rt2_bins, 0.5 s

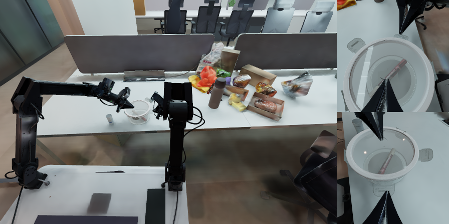R 381 -188 83, 29 74 -61, 93 -36 1, 0. L 408 -49 92, 8 -80 -59, -100 -9 -2, 0. Camera -218 -275 652, 72 0 -69, 1 -100 0

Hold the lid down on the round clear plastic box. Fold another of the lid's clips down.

0 131 138 123 129 128 128 255 128 128 128 128 128 128 255
